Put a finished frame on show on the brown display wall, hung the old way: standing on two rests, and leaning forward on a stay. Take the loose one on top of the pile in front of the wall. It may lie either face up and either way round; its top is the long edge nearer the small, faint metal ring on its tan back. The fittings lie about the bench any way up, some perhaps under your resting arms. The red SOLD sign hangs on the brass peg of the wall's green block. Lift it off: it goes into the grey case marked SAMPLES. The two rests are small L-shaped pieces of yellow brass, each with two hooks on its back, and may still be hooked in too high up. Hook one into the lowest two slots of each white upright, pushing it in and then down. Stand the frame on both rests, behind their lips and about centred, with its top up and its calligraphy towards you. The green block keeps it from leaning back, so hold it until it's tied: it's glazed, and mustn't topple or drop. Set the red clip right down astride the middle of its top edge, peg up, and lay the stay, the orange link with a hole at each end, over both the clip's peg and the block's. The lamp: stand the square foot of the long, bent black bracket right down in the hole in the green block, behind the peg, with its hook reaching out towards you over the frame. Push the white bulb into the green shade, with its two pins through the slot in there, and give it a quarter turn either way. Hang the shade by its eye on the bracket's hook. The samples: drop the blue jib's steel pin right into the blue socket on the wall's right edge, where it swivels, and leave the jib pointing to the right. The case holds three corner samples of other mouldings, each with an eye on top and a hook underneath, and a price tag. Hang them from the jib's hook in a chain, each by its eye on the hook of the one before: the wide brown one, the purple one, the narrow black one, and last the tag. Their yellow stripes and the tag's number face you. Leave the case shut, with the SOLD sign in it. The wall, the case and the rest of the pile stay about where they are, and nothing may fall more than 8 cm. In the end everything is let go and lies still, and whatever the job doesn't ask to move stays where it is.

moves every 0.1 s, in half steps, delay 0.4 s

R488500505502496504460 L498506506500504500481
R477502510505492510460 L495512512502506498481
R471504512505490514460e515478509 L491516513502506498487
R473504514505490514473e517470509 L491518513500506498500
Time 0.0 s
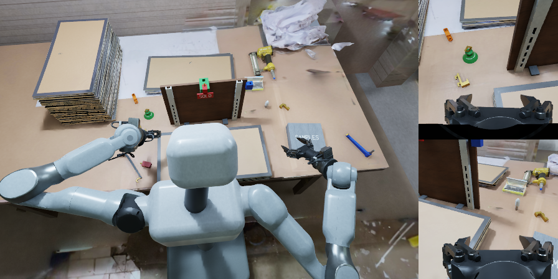C562 R590760384463558573589499546090e600728238 L422761399502579561600504492089e351686303

R479512510503492510484 L493516511500506498500e500496494
R477508510505492510494 L491516511500504498500e502494494
R473504510505492512500 L491514513502506498500
R471504512505490512500e515498517 L491514515502506498500
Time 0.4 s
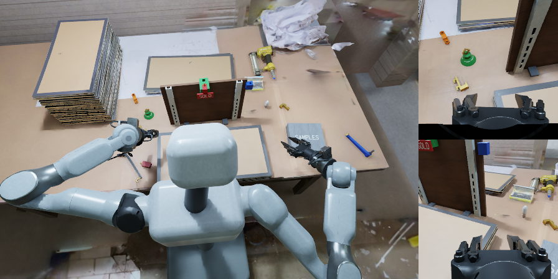C562 R585759386455551573586503551042e601727239 L422763401506578562599503487071e350688301

R471504514505490512500e517498519 L491518513500506498500
R475508510503492510500 L493516511500506498500e502490498
R475504510505492510500 L491516509502506498500e504486496
R473502512507490512500 L489512511502506500500
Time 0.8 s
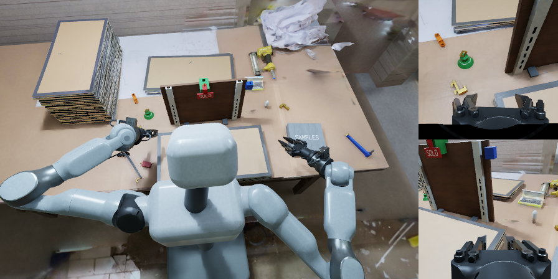C562 R580760388447545572582507556032e603726242 L421766404510577563598502482071e350689300

R471504514505490514500 L489514511500506500500
R471506514505490512500 L489514513502506498500
R475504512505490510500 L491516511502504498500
R475502510505490510500 L491514509500504498500e506480502
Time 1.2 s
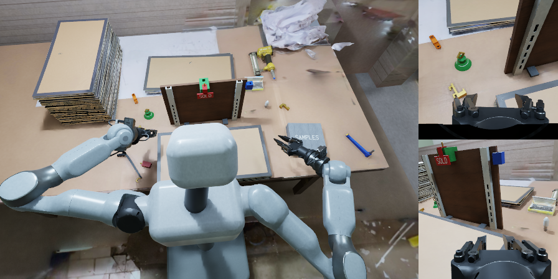C562 R575760390440538570578510561032e606727245 L420769407514577563597501477071e350688299

R473500512505490510500 L493512509502506500500e508472503
R469502512505490510500 L485512511502506502500
R469502510505490510500 L489514509500506498500
R469502510505488510500 L489512511502506498500
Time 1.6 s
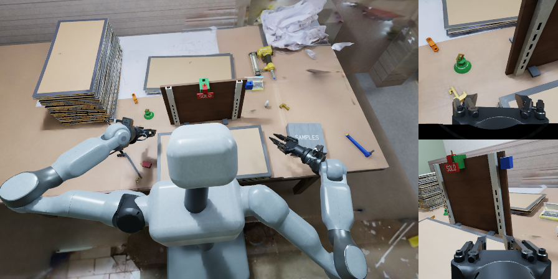C562 R570760393432530567573514567032e609730250 L418771409518576563596500473071e349689299

R481500507502492506500 L492510507e509470507
R481500507502492506500 L492510505500502500500e513460511
R474498506502490506500 L488510507500504502500
R470498506502488506500 L489512509502506500500
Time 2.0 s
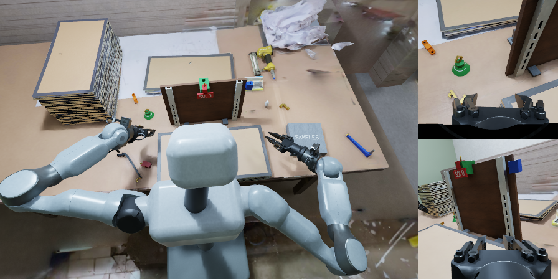C562 R564760394426523563567516573032e612731254 L417773412521574563595500468071e350686299

R469496508504488506500 L491512509502506500500
R471498508504488506500 L490512507500504498500e509476509
R472498506502490506500 L492510507500504498500e511470511
R473498508502490506500 L488510507502504500500
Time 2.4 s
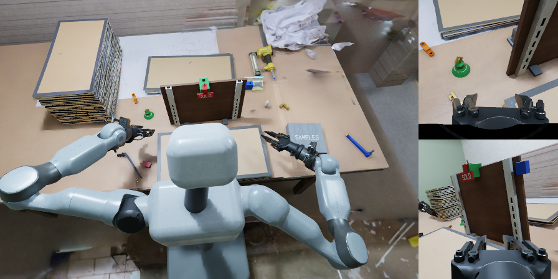C562 R560760396421519559562517577032e614732259 L416775413524574563594500465071e352682300

R470498506502488504500 L488510507502506500500
R470498506502488504500 L490512507502506500500e505490510
R468496506504488506500 L489510509502504500500e507486512
R468498506504488506500 L488512507500506500500
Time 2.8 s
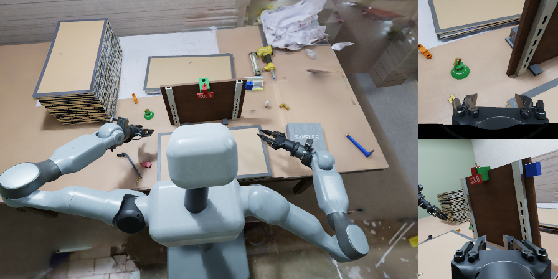C562 R554759397417514553555517582032e617733265 L414777415527573563592499461071e353680302

R470498506502488504500 L490510507
R472496506500488502500 L490512507502504500500
R470494504500486500500 L492510507502506500500
R468494502502486500500 L488512505500504500500
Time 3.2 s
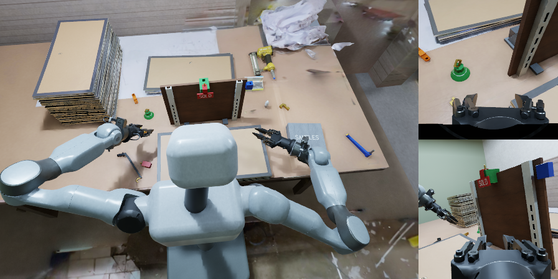C562 R548758398412509547548517586032e620732272 L413778417530571563590499457071e353679303

R468494502502488500500 L490510507502504500500
R470496502500488500500 L492510505502506500500
R470494502500486502500 L490510505500506500500
R478498502502490500500 L490508505
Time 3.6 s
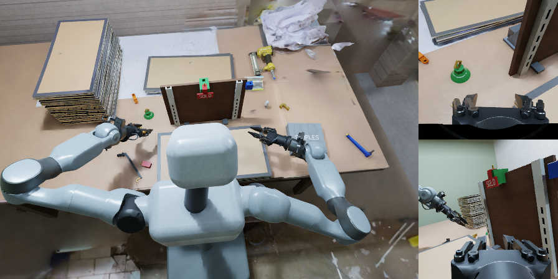C562 R543757398408507539540517590032e623730280 L412780418533571563589500454071e353679304

R478498502500490498500 L492508505502504500500
R474496500500488498500 L494508504502506500500
R470494500500488498500 L490510505500504500500
R470494500498488496500 L490508505500504500500
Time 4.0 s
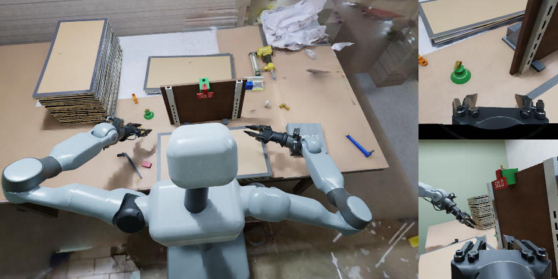C562 R537756399405506532532516593032e625727287 L410782419535570562587500451071e353680305

R470494500500486496500 L490508507502506500500
R470492500500486498500 L490508507502506500500
R480498500498492498500 L494506504
R480498498498492496500 L494506504502504500500
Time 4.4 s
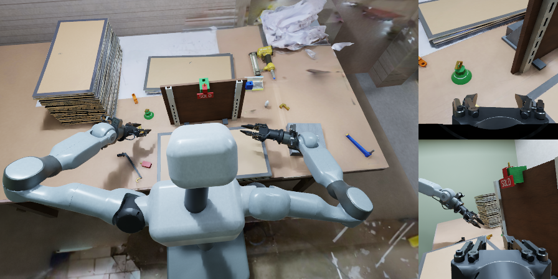C562 R532755399403507525526516595032e626723294 L409783420538569562585500448071e353680306

R474494498498490494500 L494506506502506500500
R470490496497486492500 L490508507502506500500
R470490496495486492500 L490506507502506500500
R470490498495488492500 L490508507502506500500
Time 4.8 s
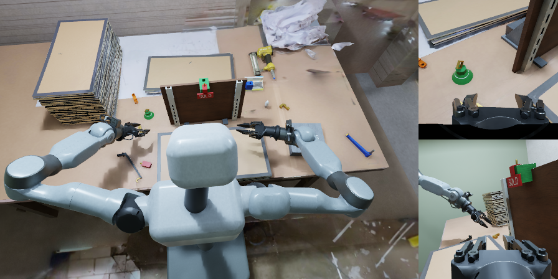C562 R527754398402509518519516597032e627718302 L408784421540568561583500445071e353680307

R476492498498490494500 L492506507
R476490498497490492500 L492506505500506500500
R474492496495490490500 L492508507502508500500
R472486496495488490500 L487508509502508500500
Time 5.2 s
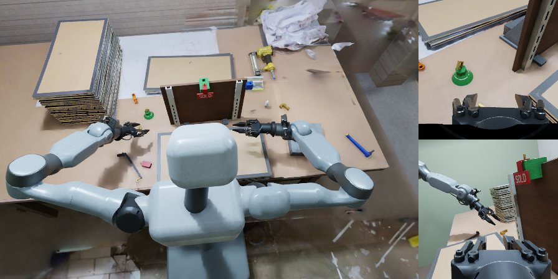C562 R522752398401514509512519598032e627713309 L407786422543567560581501441071e354681309

R469486494495488488500 L488510505502508500500
R476488498495490490500 L488506507502506502500
R476488496495492488500 L490508505500506500500
R475490494493492485500 L491508509502510500500
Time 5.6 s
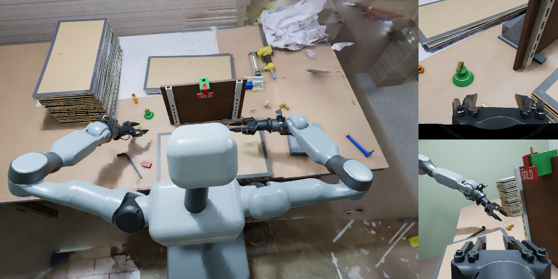C562 R517751397402519502506522597032e626708315 L405787424546566559578501437071e354682311

R471484494493490485500 L487512509502510500500
R474486496493490486500 L486510507502508500500
R474486496491492485500 L485510507502508500500
R474488496489494481500 L485510507502510500500
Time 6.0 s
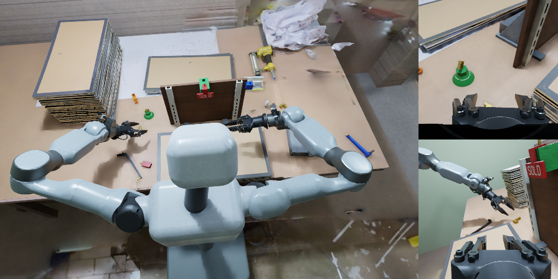C562 R513750396404528495502527596032e625703321 L404789425550566557574502433071e354682313

R472484496491494481500 L485512507502512502500
R471484494488494479500 L483512507502512502500
R473486494488496477500 L483512507502512500500
R478488498491496481500 L483512507502510500500
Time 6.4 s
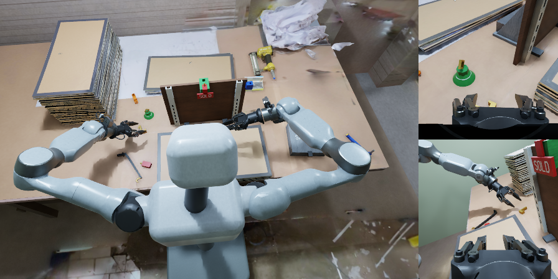C562 R508748395408538487501535594032e622696327 L402791426554564554569502428071e355683317

R480488498490500479500 L482512505502512500500
R482490499488502477500 L484512505502514500500
R482486499493500481500e459424521 L482512505502510500500
R486490503493504481500e455418515 L486510505502510500500
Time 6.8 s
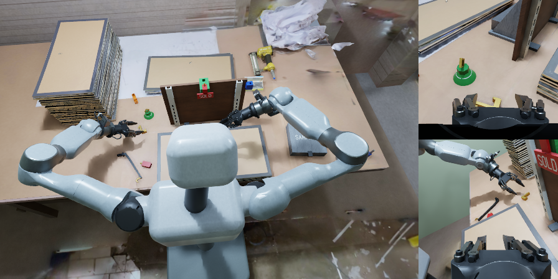C562 R503746393415549480504543590032e618688333 L399793427559564550563503422071e356685321

R492498505492506477500 L486510503500510500500
R492496505494506480500 L486508505500510502500
R492496505495504486500 L490506505502506500500
R494496504497506488500e458436501 L492504503502506500500
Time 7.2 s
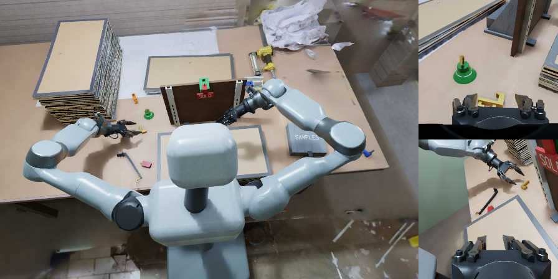C562 R500744393422559477512550586032e612678338 L397795428564562545556504417071e357688325

R495498508497510488500e452428496 L492506499500508500500
R501502508499510484500 L492504503500508500500
R498500506497508484500 L492504503500508500500
R496498504497506488500e456448495 L492504503500506500500
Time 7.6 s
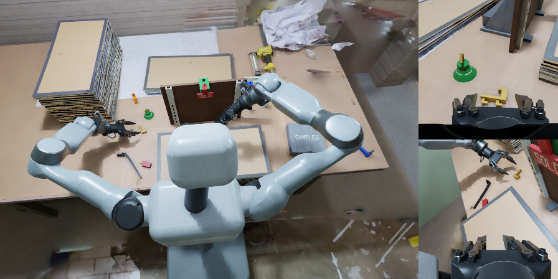C562 R498743394428566477522552582032e606668339 L395797428566562542550504414071e358690329

R499500508501508492500e457446489 L492504505500504500500
R505504510501510492500 L494504502500506500500
R503502508502510494500 L494504502500506500500
R501502508502512496500e467460484 L494504502502506500500
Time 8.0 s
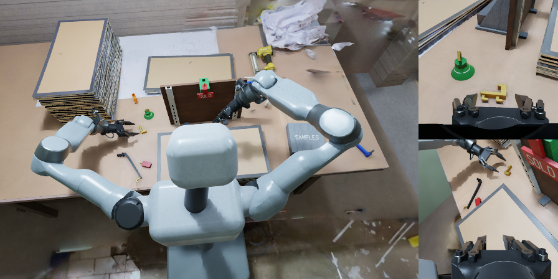C562 R497743395433572480532552579032e599658338 L393798428569562538545504411071e359691331

R501500508502510496500e454452481 L494502500502506498500
R509506507501510492500 L494504500500506498500
R505502508502508494500 L496502502
Re471476492
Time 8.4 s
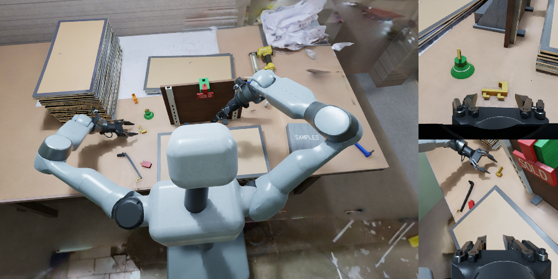C562 R496743398434574486540550577032e594651336 L392799428570562535541504409071e360693334

Re474480496
R504504498
hold
hold
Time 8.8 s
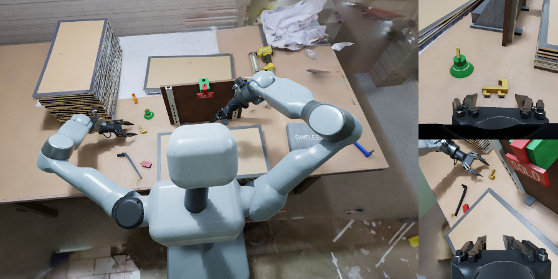C562 R497743400435576491546548575032e588645334 L391800428572561533539504408071e361695335

hold
hold
L511512507
L521520510500502500500
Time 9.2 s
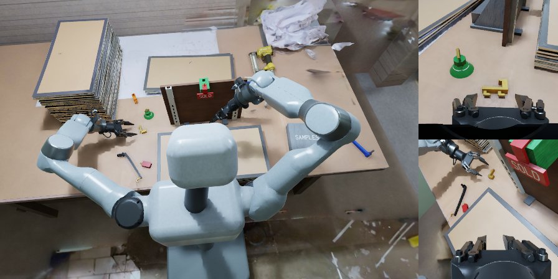C562 R497743399436576491546548575032e586643333 L391799428572561533539504408071e361695336

L523522510
L509512507
L506510504
L508510505
L512510505
L510508503
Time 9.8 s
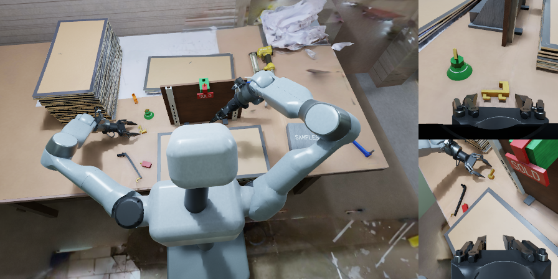C562 R497743399436576491546548575032e585643333 L395802429572561532537504407071e362697338

L508508503
L508508503
L508508503
L506508504
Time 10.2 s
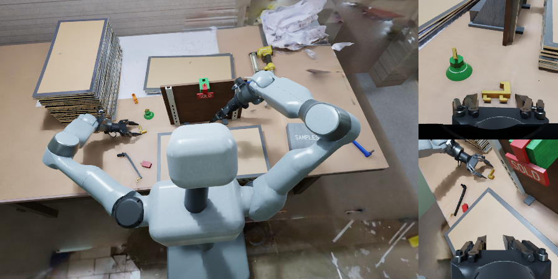C562 R497743399436576491546548575032e585643333 L396804430572561532538504407071e363697340

L504506502
hold
hold
hold
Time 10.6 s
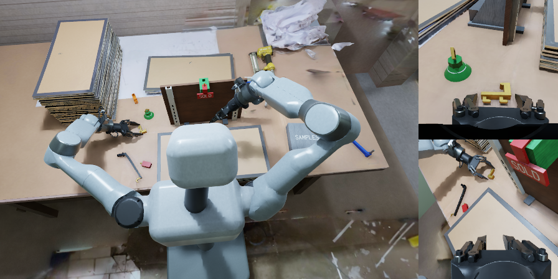C562 R497743399436576491546548575032e585643333 L398806431572561532537504407071e364698340

hold
L500500500500502502460
L500500500500502500460
L500500500500500500460
L498500500500500500460
L500500500500500500460
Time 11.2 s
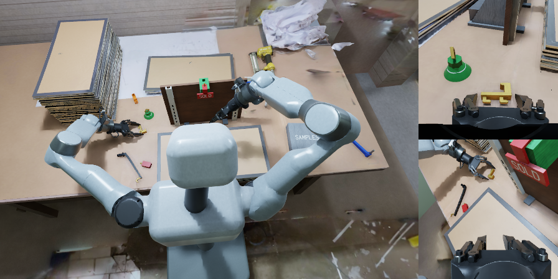C562 R497743399436576491546548575032e585643333 L398806431572561532537504407065e364698341

L500500500500500500460
hold
hold
hold
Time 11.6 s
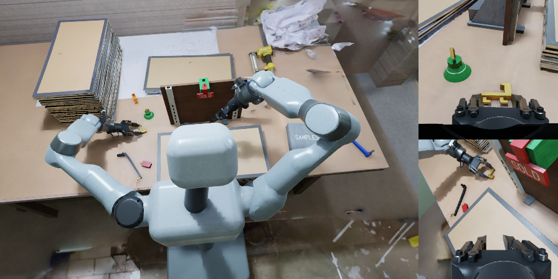C562 R497743399436576491546548575032e585643333 L399806431572561532537504407054e364698341

hold
L506456498502502500490
L514410497504504500490
L544398495514508499490
L571414485520514498490
L590428473522518498490
L593430477524518498490
L596436473524518496490
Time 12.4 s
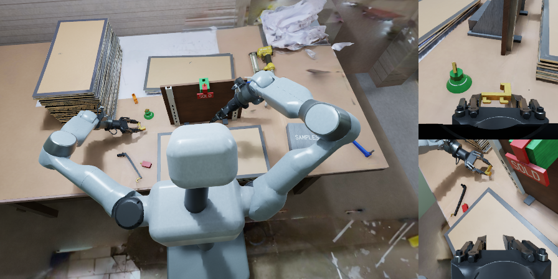C562 R497743399436576491546548575032e585643333 L400795431572561533536507407054e362692337

L596440471526518496490
L586450473522518496490
L574460476520516494490
L565464481520514496490e489508481
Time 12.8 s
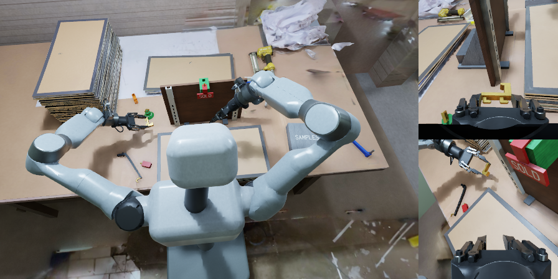C562 R497743399436576491546548575032e585643333 L418779428576555534525523406054e360683328

L541476487510508497490e487514483
L543474491512508497490
L555474486518512497490
L571466479520514494490
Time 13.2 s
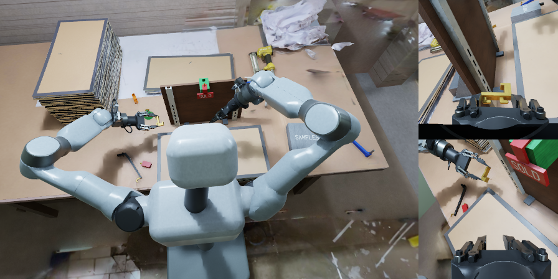C562 R497743399436576491546548575032e585643333 L434770423581548533514538409054e359680324

L543478487512508497490
L543478487512510497490
L555474488518512497490e492518499
L569470481520514496490e492522501
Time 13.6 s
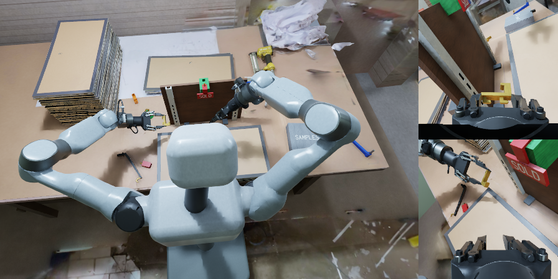C562 R497743399436576491546548575032e585643333 L444764420585543532509548413054e358681322

L569470479520514494490
L571472479522516494490
L567476479520516496490
L567474479518514497490
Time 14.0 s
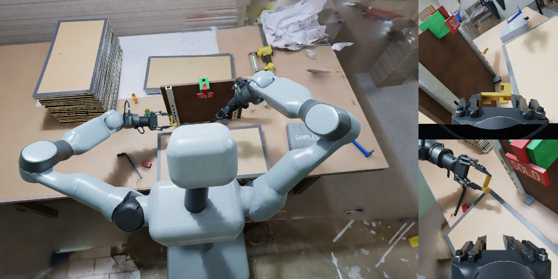C562 R497743399436576491546548575032e585643333 L455760418588538530503558418054e357682322

L569472481520514494490e503518518
L565476481520516494490e502522520
L563474483520514494490
L563472483520514494490
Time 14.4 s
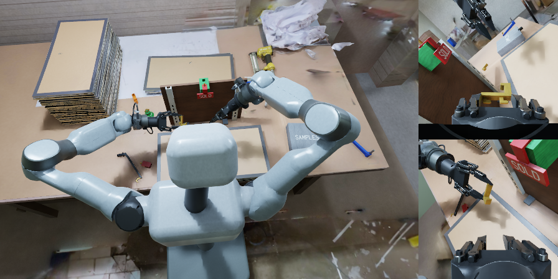C562 R497743399436576491546548575032e585643333 L468754414591532526496569428054e358684325

L559476481516514495490
L535486489510508495490
L529488492508508497490e501518512
L529488492510508497490e501520514
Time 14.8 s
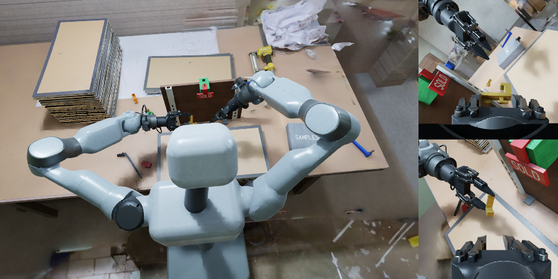C562 R497743399436576491546548575032e585643333 L481748410595525520492579440054e359686329

L528486496510506495490
L522490496506504498490
L518490497506504498490
L516490499506504498490
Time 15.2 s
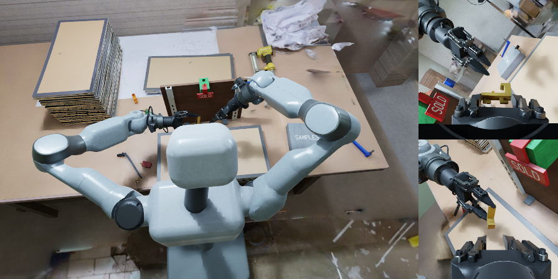C562 R497743399436576491546548575032e585643333 L490745407596521515490584447054e361688333

L514494497
L510494499504502500490e498516504
L510494499e496520502
L510494499502502498490
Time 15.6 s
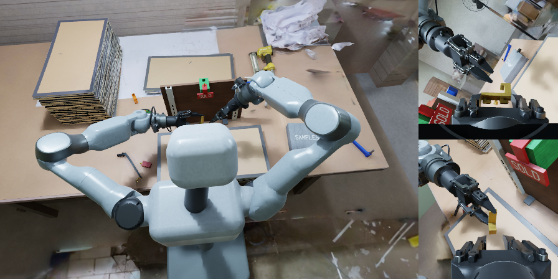C562 R497743399436576491546548575032e585643333 L494743406597519513490587452054e362689335

L510494497504504498490
L506496500
L502496502
hold
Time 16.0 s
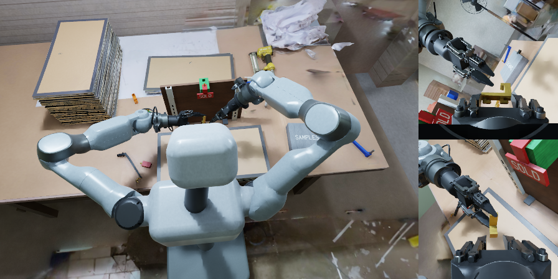C562 R497743399436576491546548575032e585643333 L496742406598518512489588454054e362691336

hold
hold
hold
hold
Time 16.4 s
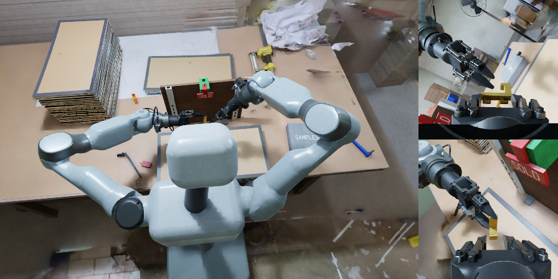C562 R497743399436576491546548575032e585643333 L497742405598517511489589455054e362692337

R494506500
R490510499
R488512497502500498500e452472502
R488510497e438464501
R496514496500500494500
R496512498
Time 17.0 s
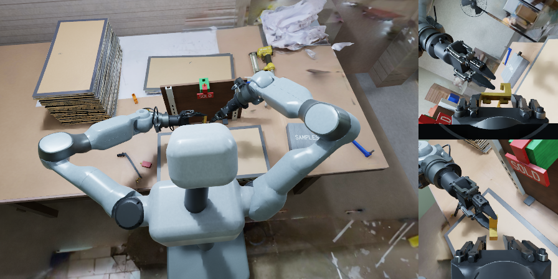C562 R496743400436576491546548575032e584642333 L497741405598517511489589455054e362692337

R496510500500500496500e458480501
R494508500e452478500
R498512500
R498510498
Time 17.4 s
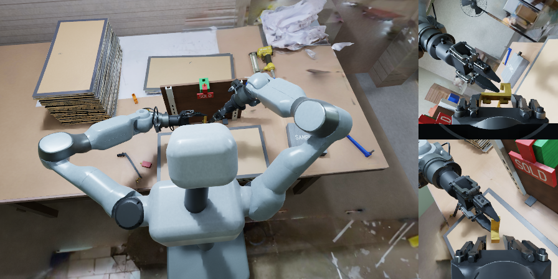C562 R494745399437577491547547575032e576638334 L497741405598517511489589455054e362692337

R496510498
R494508500e476492502
R494508500e472490502
R498512498
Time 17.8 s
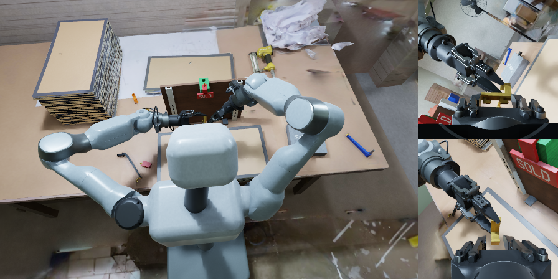C562 R493747399438578491547546575032e570635334 L497741405598517511489589455054e362692337

R496512498
R496510498
R494508498
R496504500
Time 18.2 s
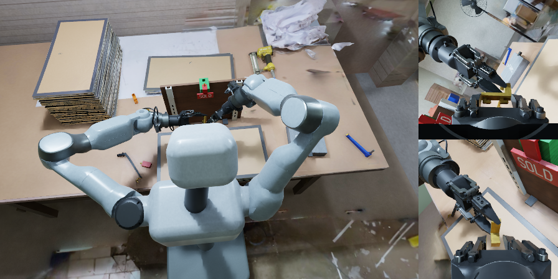C562 R491748399438578491547546575032e567634335 L497741405598517511489589455054e362692337

hold
hold
hold
R498500500502500500468
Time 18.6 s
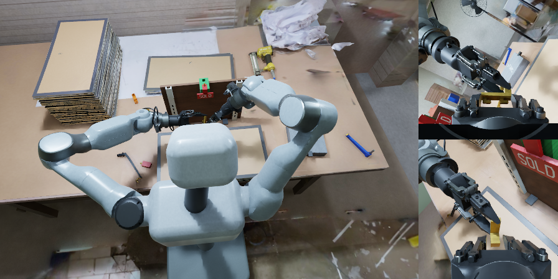C562 R491750399438578491547546575032e566635336 L497741405598517511489589455054e362692337

R498500500502500500468
R500500498500500500480
R500500500500500500484
R500500500500500500484
R500500500500500500484
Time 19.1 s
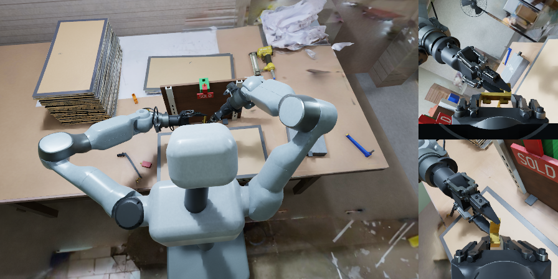C562 R490750399438578492547546575018e566635336 L497741405598517511489589455054e362692337

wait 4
L500500500500500500514
L500500500500500500512
L488498499500500500510
L476496496
L470498496
